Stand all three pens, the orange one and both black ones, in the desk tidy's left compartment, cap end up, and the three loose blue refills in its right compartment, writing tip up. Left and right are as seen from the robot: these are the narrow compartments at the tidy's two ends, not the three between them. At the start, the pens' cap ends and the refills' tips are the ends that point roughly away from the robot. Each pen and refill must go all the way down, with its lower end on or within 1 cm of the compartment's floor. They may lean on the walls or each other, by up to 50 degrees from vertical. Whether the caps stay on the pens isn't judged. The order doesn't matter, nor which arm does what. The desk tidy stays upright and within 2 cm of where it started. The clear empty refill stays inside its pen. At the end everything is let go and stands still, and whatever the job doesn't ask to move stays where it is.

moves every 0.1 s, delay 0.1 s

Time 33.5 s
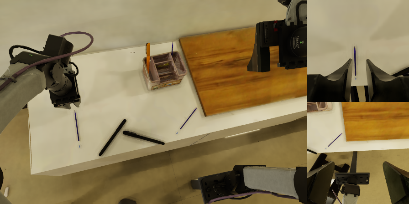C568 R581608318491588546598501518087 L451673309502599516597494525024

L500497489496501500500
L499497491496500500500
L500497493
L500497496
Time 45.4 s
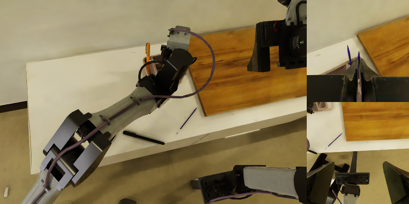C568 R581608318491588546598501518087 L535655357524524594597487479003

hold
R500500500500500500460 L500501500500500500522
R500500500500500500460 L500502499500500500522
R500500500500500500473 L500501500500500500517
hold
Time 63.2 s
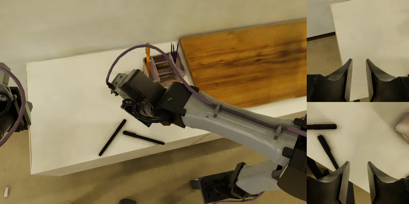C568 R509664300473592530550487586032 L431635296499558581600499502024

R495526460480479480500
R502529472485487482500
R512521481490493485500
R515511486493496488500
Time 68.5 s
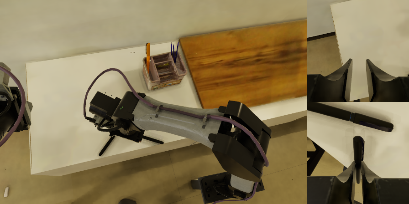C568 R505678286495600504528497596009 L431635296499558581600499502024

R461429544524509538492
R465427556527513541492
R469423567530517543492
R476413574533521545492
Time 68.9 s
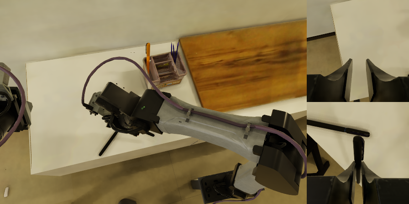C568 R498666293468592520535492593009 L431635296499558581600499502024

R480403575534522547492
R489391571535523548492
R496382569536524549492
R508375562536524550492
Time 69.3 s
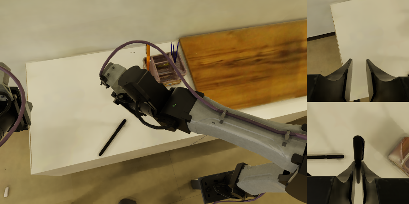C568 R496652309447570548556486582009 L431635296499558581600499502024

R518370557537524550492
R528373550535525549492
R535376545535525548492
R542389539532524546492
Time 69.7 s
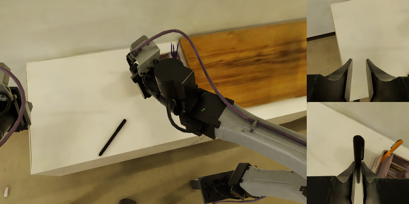C568 R501632323441534573576492565009 L431635296499558581600499502024

R548400534531524543492
R545421531526522537492
R541438529523520532492
R530462527517517523492
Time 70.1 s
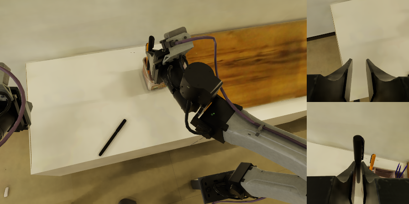C568 R511622333452506588588503548009 L431635296499558581600499502024

R521486528512515516492
R511505524506511508492
R507513522503508504492
R505502518504507504492
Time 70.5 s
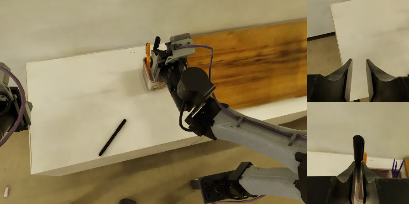C568 R514634339461506592592506539009 L431635296499558581600499502024

R504493516505506505492
R506477513507505507492
R507466512509505508492
R507460511510505509492
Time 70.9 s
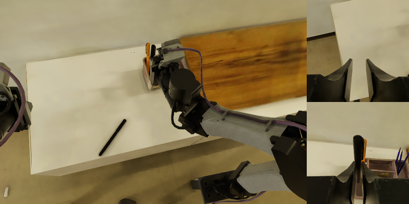C568 R513645340462514592593503537009 L431635296499558581600499502024

R507460511511505509492
R507460511511505509492
R507460511511505509492
R506463510509504508492
R504468507508503507492
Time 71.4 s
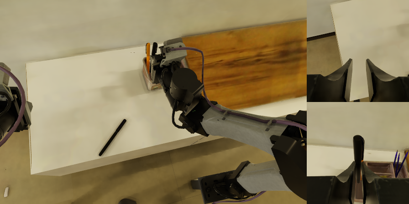C568 R514642342464510593593505535009 L431635296499558581600499502024

R501472504506502506492
R499476502505500505492
R498484501503500503492
R498493501
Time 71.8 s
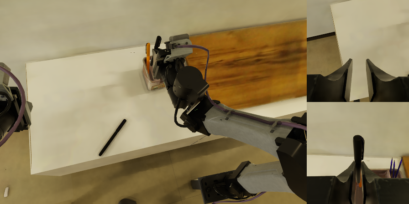C568 R515635343466503594594508533009 L431635296499558581600499502024

hold
R499504500
R499505499
R499505499
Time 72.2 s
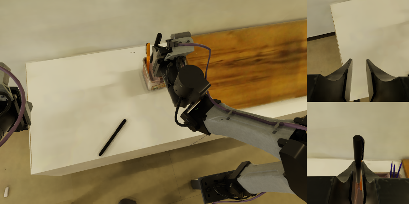C568 R515634344466501594594509533009 L431635296499558581600499502024

R500505499
R500505499
R499505499
R500505499
R500505499
R500505500
R498517501497499496492
R497529502495499494492
R495541504494500493492
R494549505493499492492
R495548504493499493492
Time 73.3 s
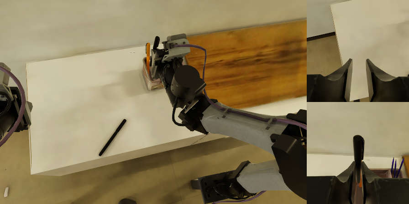C568 R514641344467507594594506533009 L431635296499558581600499502024

R496541504495500495492
R496535503497499497492
R496531503498499498492
R497519502
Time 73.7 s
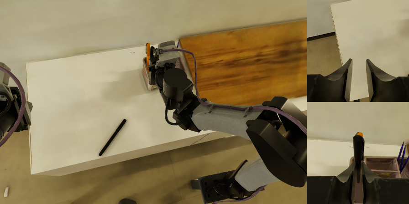C568 R514655345468517593594501533009 L431635296499558581600499502024

R497508501
R498502501
R498501501
R498503501
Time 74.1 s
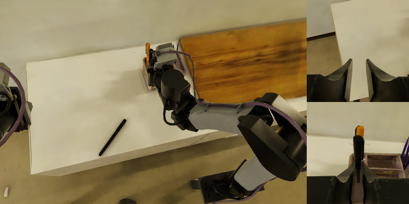C568 R513657345468518593594501533009 L431635296499558581600499502024

R498503500
R499504500
R500504499
R500503499
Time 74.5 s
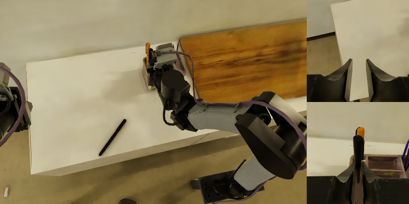C568 R513657346467516593594501533009 L431635296499558581600499502024

R501504499
R501504498
R502505498
R501504499
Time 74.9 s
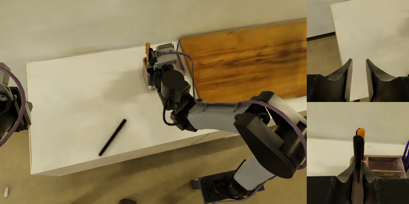C568 R513657346467516593594502533009 L431635296499558581600499502024

R501503499
hold
hold
R501501500500500499524
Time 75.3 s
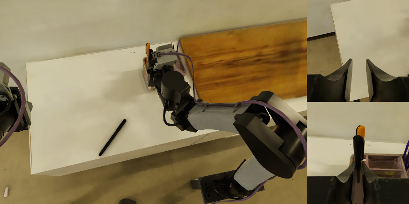C568 R513658345467516593594501533009 L431635296499558581600499502024

R501500500500501499524
R500500500500501499519
hold
hold
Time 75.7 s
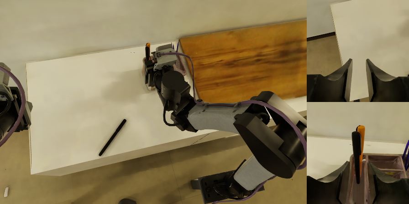C568 R513658345467516593594501533032 L431635296499558581600499502024

hold
hold
R500488500502500502500
R500476501504500504500
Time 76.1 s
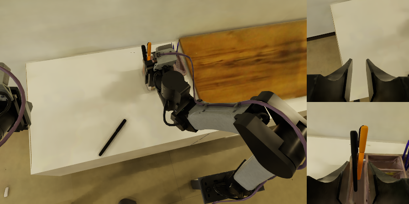C568 R513658345467516593594501533032 L431635296499558581600499502024

R515489477491504497500
R528502453478506490500
R525504438468513494500
R515511433463518498500
R500522439460521502500
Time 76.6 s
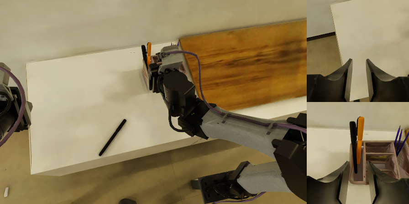C568 R516653334471532590596504529032 L431635296499558581600499502024

R494522446460523504500
R491520450461525505500
R489522450461525504500
R489525448460525503500
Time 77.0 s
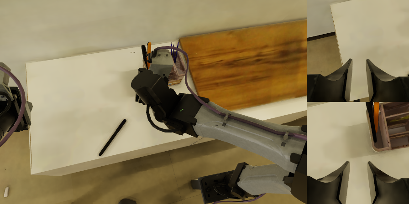C568 R507655320480560577598519510032 L431635296499558581600499502024

R487523445459523504500
R484519445458523505500
R482517444458522506500
R480516444458521506500
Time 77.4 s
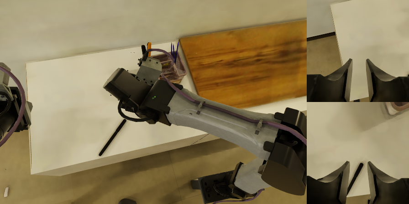C568 R497661309487583554595526483032 L431635296499558581600499502024

R479515443458521505500
R479515446460519504500
R479514449462518503500
R489520460471513498500
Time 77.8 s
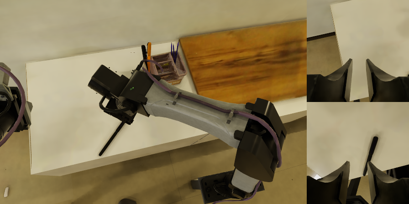C568 R487666297485596524587524458032 L431635296499558581600499502024

R497524470479508494500
R504517478486505493500
R507507483491503494500
R507497486494502495500
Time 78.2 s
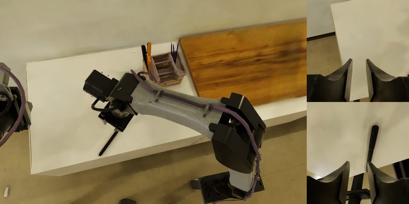C568 R484673292488599509584515448032 L431635296499558581600499502024

R506495487495502496500
R507495488495501496500
R507496488495501496500
R507497489495501496500
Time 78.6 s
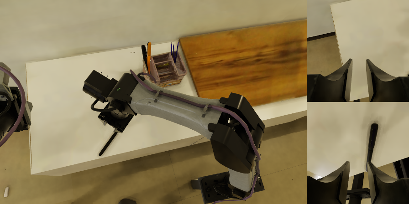C568 R484673291488599508584515447032 L431635296499558581600499502024

R507498491496501496500
R507500494497501496500
R506501497498500497500
R503501499
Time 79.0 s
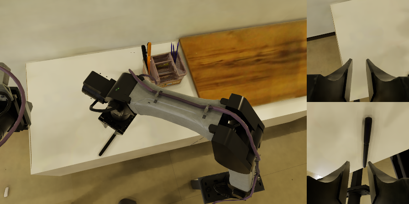C568 R485672289490599504583510446032 L431635296499558581600499502024

R501502500
hold
R500502501
R500502501
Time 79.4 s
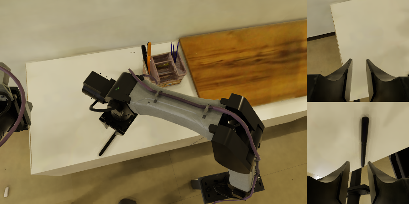C568 R485672289492600504583509446032 L431635296499558581600499502024

hold
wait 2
R500510501500499498500
R501521500498498496500
R502524500498498495500
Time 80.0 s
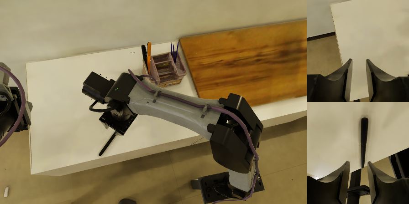C568 R486674289493600503584507446032 L431635296499558581600499502024

R502521500498498496500
R501513501499499497500
R500510501
R501511501499499498500
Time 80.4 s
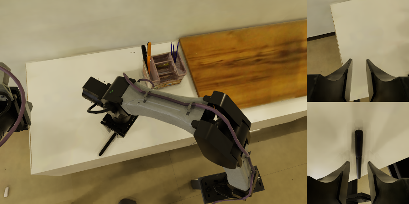C568 R487681288499600500584501446032 L431635296499558581600499502024

R502513500499499497500
R501511500
R501505501
R501503501
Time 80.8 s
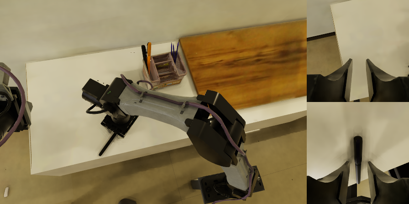C568 R487684288501600498584498446032 L431635296499558581600499502024

R501503501
R501503501
R501503501
R501503501
R501503500
R501503500
R501503500
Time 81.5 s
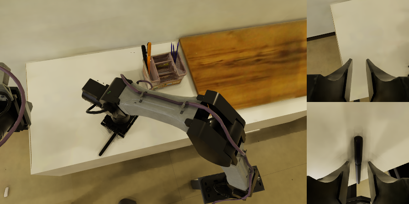C568 R487684288501600498585498447032 L431635296499558581600499502024

R501503500
R501503500
R501503500
R500502500500500500469
R501502500500500500469
R503502499500500499484
R503502499500501499492
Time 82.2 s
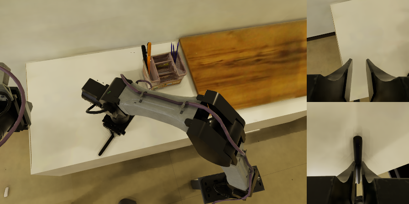C568 R486684288500600499585499447009 L431635296499558581600499502024

R503502499500501499492
R503502499500501499492
R500490501501500502492
R498479502502500504492
R493463505505499509492
R489447508508499513492
R483429515514495521492
R478415522520491527492
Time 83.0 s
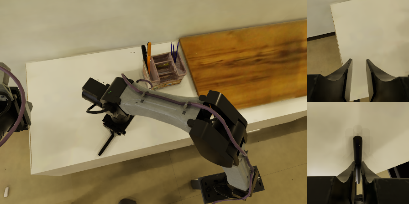C568 R486681288498600500585502448009 L431635296499558581600499502024

R477411532528486531492
R477413540535483532492
R485418550542482529492
R488419558547482528492
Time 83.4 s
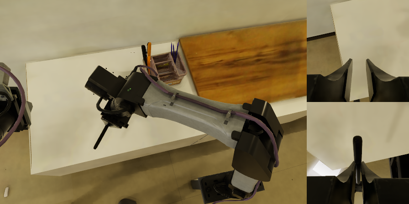C568 R483662293473595517588531463009 L431635296499558581600499502024

R495414562552485526492
R499406563556487525492
R506397561559490523492
R512389559561494522492
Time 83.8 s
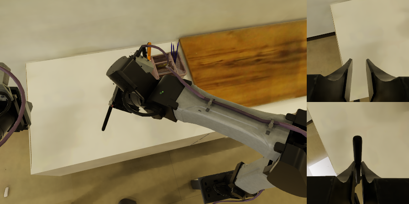C568 R486651306454577545584554496009 L431635296499558581600499502024

R522383554562499520492
R531381548563502518492
R539387542561507514492
R544393539559510511492
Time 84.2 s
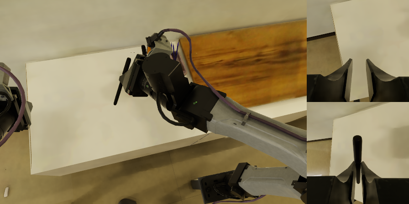C568 R494634319444544570579555528009 L431635296499558581600499502024

R548409534555514506492
R552422531551517503492
R550442527544517499492
R546454524538517497492
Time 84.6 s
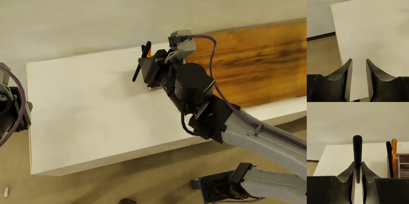C568 R507627329452515586584535541009 L431635296499558581600499502024

R535468521530514496492
R525481520523512495492
R514495518515509496492
R507501515509506497492
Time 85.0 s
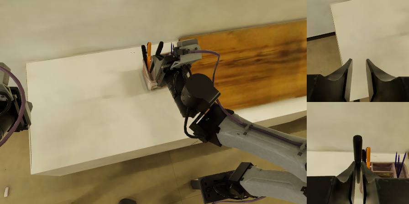C568 R516633335462505592592513537009 L431635296499558581600499502024

R503493512508504501492
R501486510508504503492
R502475508509503506492
R503468507509503508492
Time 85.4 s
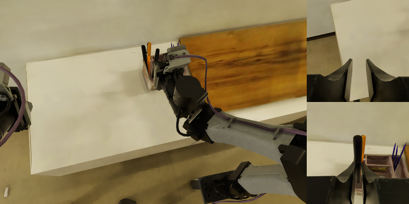C568 R516644337464512593593504536009 L431635296499558581600499502024

R503463506510503509492
R502462506510503510492
R502462506510503510492
R502462506510502510492
R502464505509502509492
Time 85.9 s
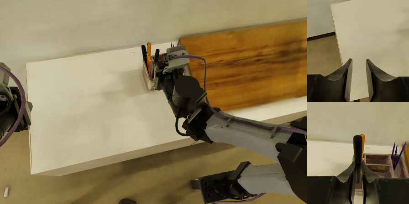C568 R516644337465511593594504535009 L431635296499558581600499502024

R501468504508502508492
R500473502507501506492
R499481502505500504492
R498489501503500502492
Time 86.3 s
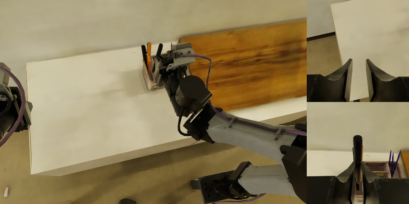C568 R517638338466503594594508533009 L431635296499558581600499502024

R498495501
R498498501
R498498501
hold
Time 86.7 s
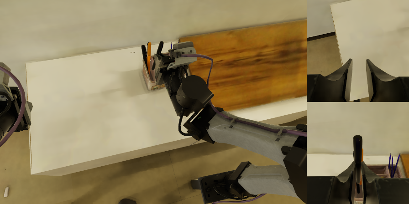C568 R517635339466501594594508533009 L431635296499558581600499502024

hold
R499503499
R499503499
R500503499
R500503500
R500503500
R500503499
R498514500497499497492
R497526502495499495492
R496538503493499493492
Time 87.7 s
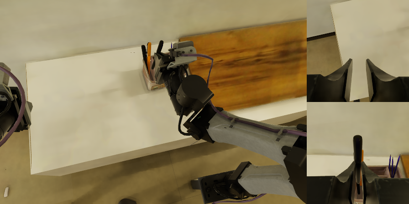C568 R517635339466501594594508533009 L431635296499558581600499502024

R495549503492499492492
R495550501492499493492
R496547500493499494492
R498542498495500495492
